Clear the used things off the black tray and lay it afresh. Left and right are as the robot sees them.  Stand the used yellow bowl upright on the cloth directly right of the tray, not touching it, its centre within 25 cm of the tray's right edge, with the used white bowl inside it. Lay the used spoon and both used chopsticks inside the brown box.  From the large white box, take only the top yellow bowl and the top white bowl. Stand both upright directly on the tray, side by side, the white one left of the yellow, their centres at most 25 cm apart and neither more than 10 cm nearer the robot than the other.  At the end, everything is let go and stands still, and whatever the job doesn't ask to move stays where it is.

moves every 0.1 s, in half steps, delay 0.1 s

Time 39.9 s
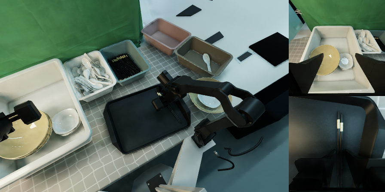C559 R529681347489597522586498551026 L391608300464566566587500549086

R501500498500500500488
R500500500500500500492
R500500500500500500492
R500500500500500500492
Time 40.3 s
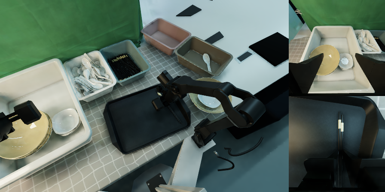C559 R529681347489597522586499551009 L391608300464566566587500549086

R500468500
R503438499
R505410507
R511402509
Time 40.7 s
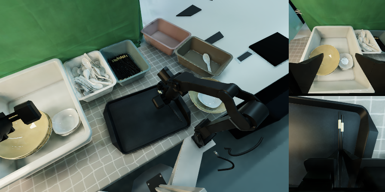C559 R530673347489597522586498551009 L391608300464566566587500549086

R529410534
R546426553
R555434565
R554436564501500498492
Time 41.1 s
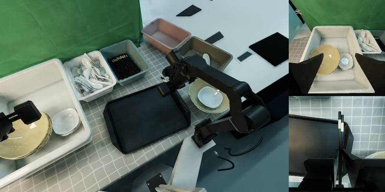C559 R536656356489597522586499551009 L391608300464566566587500549086

R554438564
R554440564
R542450551
R530464537
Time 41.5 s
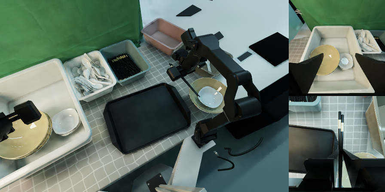C559 R547644368489597522586498551009 L391608300464566566587500549086

R513482518
R503494506
hold
hold
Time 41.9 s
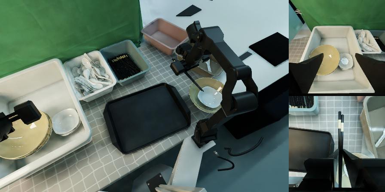C559 R549641372489597522586498550009 L391608300464566566587500549086

hold
R502498508
R509494533503504499492
R520492566506508501492
R535492597509512500492
R553498619509514500492
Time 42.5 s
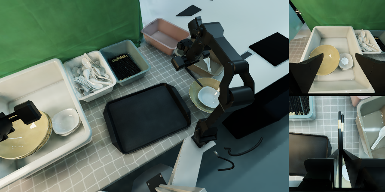C559 R552640381489596525588498547009 L391608300464566566587500549086

R569504630510514499492
R585510635512516500492
R595520629512516500492
R602530616512516500492
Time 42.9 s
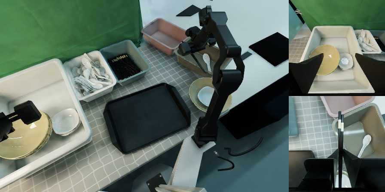C559 R567642407492594533593494537009 L391608300464566566587500549086

R603532599511514497492
R594532578509512496492
R573526554506508497492
R544518532505506498492
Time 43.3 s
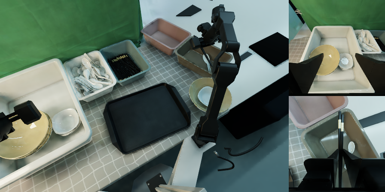C559 R586650425497592539596491528009 L391608300464566566587500549086

R518506512
R503502504
hold
hold
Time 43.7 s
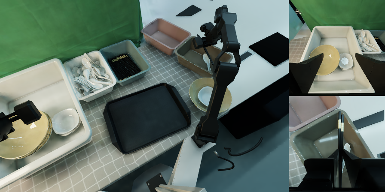C559 R590651428498591541596490526009 L391608300464566566587500549086

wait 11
R500512500497500501492
R500524500495500502492
R500530500493500501492
R500534500493498501492
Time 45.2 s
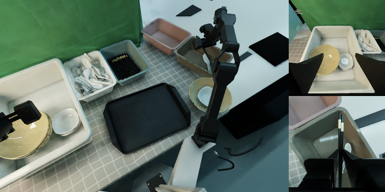C559 R590653428498592540596491527009 L391608300464566566587500549086

R500524500495500502492
R501524498495500502492
R502526501495500502492
R500530500493500501492
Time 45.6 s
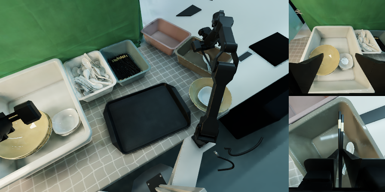C559 R590660428497594535596493527009 L391608300464566566587500549086

R502532501493500501492
R500528500495500502492
R500530500495500502492
R501530498493500501492
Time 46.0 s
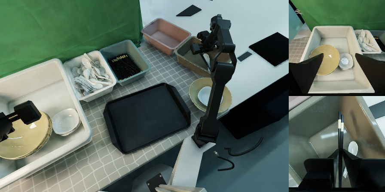C559 R590666428496595530596496527009 L391608300464566566587500549086

R501518498
R500516500
R500524500497500501492
R500530500495500502492
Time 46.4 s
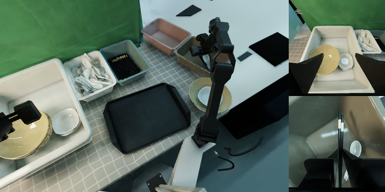C559 R590669427495596528596497528009 L391608300464566566587500549086

R500530500493500501492
R499524502
R500522500
R500524500497500501492
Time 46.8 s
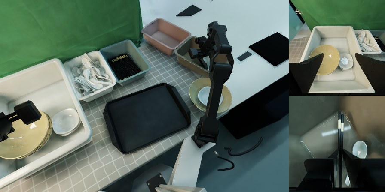C559 R590676427495597524596498528009 L391608300464566566587500549086

R500514500497500501516
R500502500500500500516
R502500501500500500515
hold
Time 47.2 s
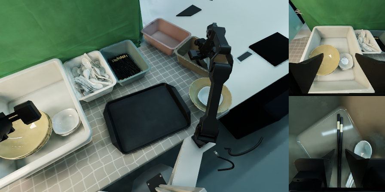C559 R590678427495597523596499528027 L391608300464566566587500549086

hold
hold
hold
R500466496503500499500
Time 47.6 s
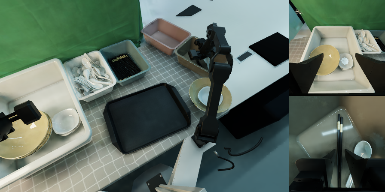C559 R590678427494597523596499528025 L391608300464566566587500549086

R502426492508500498500
R498400474509498500500
R496394459506496501500
R487410433503492504505
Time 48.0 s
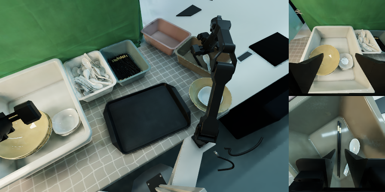C559 R590664424495596527596497528025 L391608300464566566587500549086

R484422418504488505505
R481426411510486506506
R481424411513488505500
R484438427511490504500
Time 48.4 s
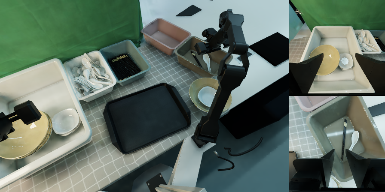C559 R586647408489594532593499536031 L391608300464566566587500549086

R488452443508492502500
R495476472504496500500
R498492492
hold
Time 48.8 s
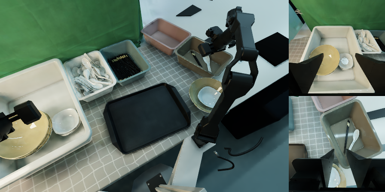C559 R585638399486592536592498540031 L391608300464566566587500549086

hold
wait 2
L496508503496502500500
L491532511480506498500
L485560519462512495500
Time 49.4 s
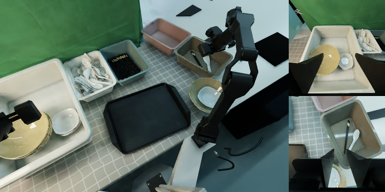C559 R584638400486592536592498540031 L391609301464567565588501548086

L479586521445518492500
L479604518438524488500
L483610511434528486500
L486606504438528484500
